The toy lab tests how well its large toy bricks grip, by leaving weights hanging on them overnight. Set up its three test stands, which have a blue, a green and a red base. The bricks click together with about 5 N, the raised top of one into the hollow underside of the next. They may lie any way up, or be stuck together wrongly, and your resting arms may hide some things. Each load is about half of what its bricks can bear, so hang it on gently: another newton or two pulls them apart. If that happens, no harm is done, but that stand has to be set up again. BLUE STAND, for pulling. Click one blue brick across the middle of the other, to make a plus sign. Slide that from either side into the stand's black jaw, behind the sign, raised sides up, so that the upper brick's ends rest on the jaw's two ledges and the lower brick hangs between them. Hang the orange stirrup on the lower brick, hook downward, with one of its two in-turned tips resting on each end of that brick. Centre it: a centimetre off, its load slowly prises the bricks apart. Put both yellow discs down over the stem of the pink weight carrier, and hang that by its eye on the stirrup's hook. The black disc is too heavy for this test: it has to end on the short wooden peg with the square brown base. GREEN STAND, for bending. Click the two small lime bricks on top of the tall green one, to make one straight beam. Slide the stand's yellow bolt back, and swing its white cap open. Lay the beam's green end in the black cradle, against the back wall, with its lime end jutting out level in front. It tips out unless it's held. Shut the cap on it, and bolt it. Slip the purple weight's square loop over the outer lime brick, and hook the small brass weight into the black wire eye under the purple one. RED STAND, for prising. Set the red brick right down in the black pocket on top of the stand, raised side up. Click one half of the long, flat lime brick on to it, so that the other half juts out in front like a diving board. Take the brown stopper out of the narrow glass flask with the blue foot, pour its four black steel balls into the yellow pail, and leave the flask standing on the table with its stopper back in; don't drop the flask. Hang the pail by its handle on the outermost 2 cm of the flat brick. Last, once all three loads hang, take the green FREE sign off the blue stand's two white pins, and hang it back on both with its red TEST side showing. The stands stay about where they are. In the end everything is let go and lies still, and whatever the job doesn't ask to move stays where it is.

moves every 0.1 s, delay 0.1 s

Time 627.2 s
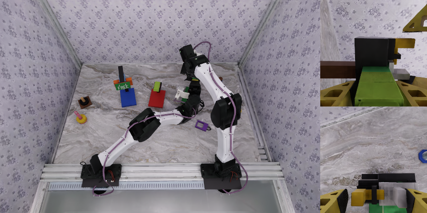C560 R545691420524576560593499464058 L551701411519490598496400491040

hold
R497500500
R498500499
R497499499
R498500499
R499500499
R499500499500500501493
R499499499500500501493
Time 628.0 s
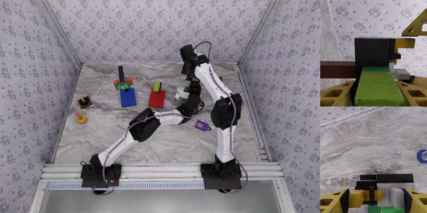C560 R546691420525576560593498464054 L551701411519490598496400491040

R498499499500499501490
R497499499500499502492
R497499500501499502493
R497499499500499502493
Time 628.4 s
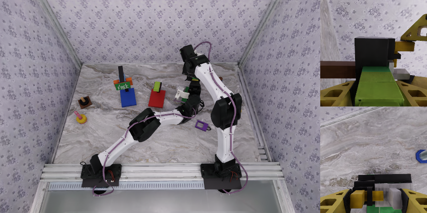C560 R546692419525576560593498464050 L551701411519490598496400491040

R497499499
R497499500
R497499500
R497499499
R497499499
R497499499
R497499500
R497499500
R497499500
R497499500
R497499499
R497499499
R497499499
R497499499
R497499500
R497499500
R497499500
R497499500
R497499500
R497499500
R498498500
R498499500
R498498500
R500487498503500502522 L500500500500500500540
R502475496506500502522 L500500500500500500540
R502474496506500502514 L500500500500500500531
R503478493504500501500 L500497500501500498512
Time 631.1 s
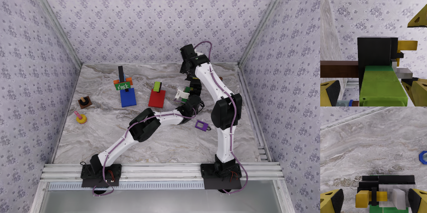C560 R545690420522576562594501465071 L551702411520492598498400492084

R498478490503499500500 L500496500501500498506
R493479487501498499500 L500497500
R494475484 L500496500
R495471481 L500497500
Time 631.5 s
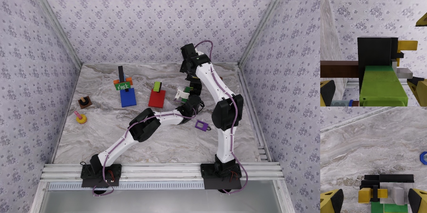C560 R544688419521575562594502466071 L551702411520492598498400492090

R497467479 L499496500
R499465477 L500497500
R500462476 L498497495
R501462476 L496497490
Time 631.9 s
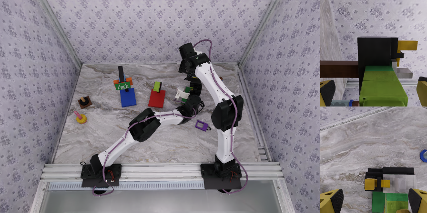C560 R542685417520576562595502468071 L551702411520491598498400492090

R502463476 L494498487
R503464476 L492492485
R504464475 L494480483502500496500
R505464474501502498500 L496474481503500495500
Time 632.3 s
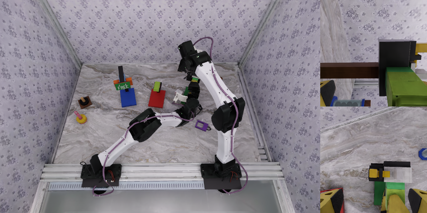C560 R540680414519576563595503468071 L549709409520494598501400494090

R506469478501502498500 L495474481503499495500
R507475481502503498500 L494475482503499495500
R510492490500504497500 L492475483503498495500
R512504496498504496500 L492474485503498495500
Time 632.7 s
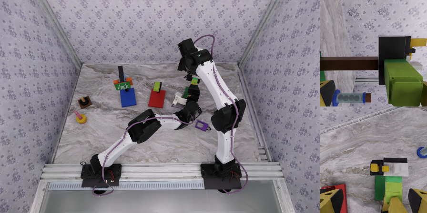C560 R540675412518576563595504468071 L548709404521494598501400494090

R513511500497505495500 L493474486503498495500
R511511499497504495500 L493475484503499495500
R510509499498504496500 L493475482503499495500
R510508499498504496500 L492476481503499495500
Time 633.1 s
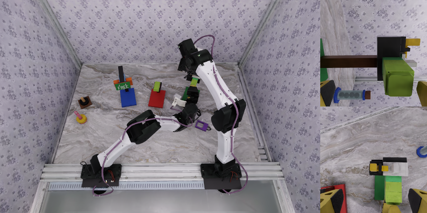C560 R540676411518576562595503468071 L547708401521494598501400494090

R509506500499504496500 L492475482503498495500
R508504500499504496500 L493475484503498495500
R508504500499504496500 L493476486503498495500
R508504500499504496500 L493477487502498496500
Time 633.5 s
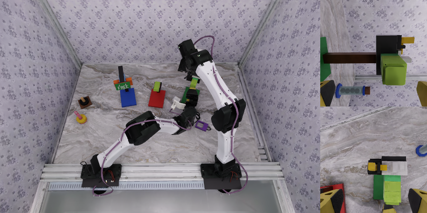C560 R540677411519577561595503468071 L545708396521493598500400493090

R508503500499503496500 L493478487502498496500
R508503500499503496500 L493478487502499496500
R508502500500503496500 L494478488502499496500
R508500499500503496500 L495478491502499496500
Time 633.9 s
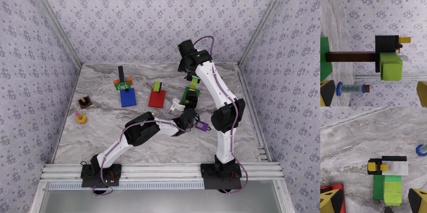C560 R540678411519577561594502467071 L544707394521494598500400493090

R508500499500503496500 L496478494503499496500
R508500499500503496500 L496479495503499496500
R508500499500503496500 L496480495502499496500
R508500499500503496500 L497481495502499497500
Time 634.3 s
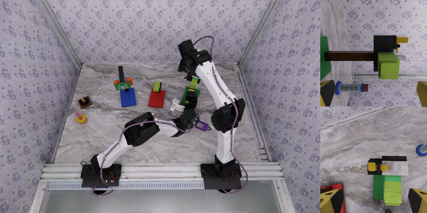C560 R540678411519577561594502467071 L544707393521493597499400493090

R507501499500503497500 L497481495502498497500
R505501499499502498500 L497481495502499497500
R504502498 L497481495502499497500
R503502498 L497481495502499497500
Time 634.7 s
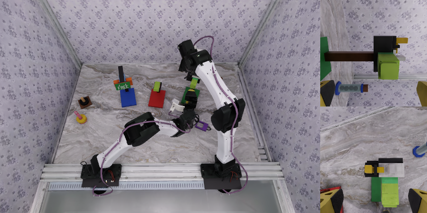C560 R542678412522576561594501465071 L544707393521493598499400493090

R503501498 L497481495502499497500
R503501498 L497481496502499498500
R503501498 L497481495502499498500
R502501498 L497482495502499498500
R502501498 L497482495502499498500
R502501498 L497482495502499498500
R502500498 L497482495
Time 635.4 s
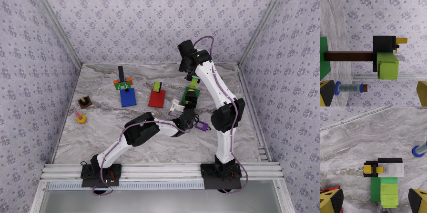C560 R542678412523576561594500465071 L544706393521492598498400492090

R502499498 L497482495
R502499498 L498483496
R502499498 L499487498
R502499498 L499494499
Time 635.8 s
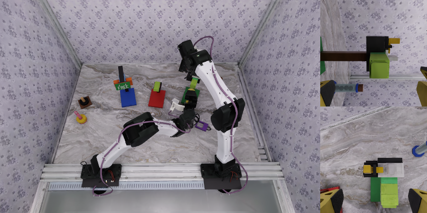C560 R542678412523576561594500465071 L543702392520490597496400491090

R501499498
R501499498
hold
hold
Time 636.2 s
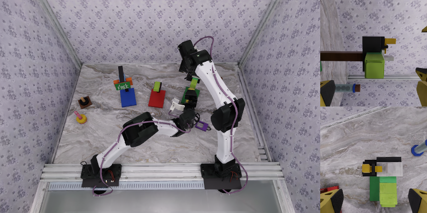C560 R542679411523577560594499465071 L543701392520490598496401491090

R500498500
R498489496502498502500 L500504500499500502500
R496480494503495504500 L501507500498500504500
R509477488503495504500 L501507500498500504500
R522473481503495504500 L501507500498500504500
R533471476503496503500 L501508500497500504500
R535471474504495503500 L501508500497500504500
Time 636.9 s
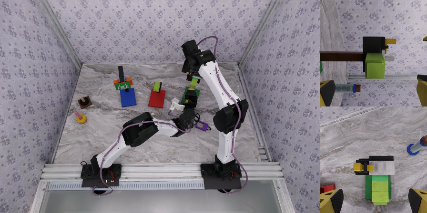C560 R548677409523577559593499464071 L543702392520490598497400491090

R531477474503494503500 L501506500498500503500
R526483476502493503500 L501504500
R523486477503493504500 L500500500500500500500
R522488475504492504500 L500497500500500498500
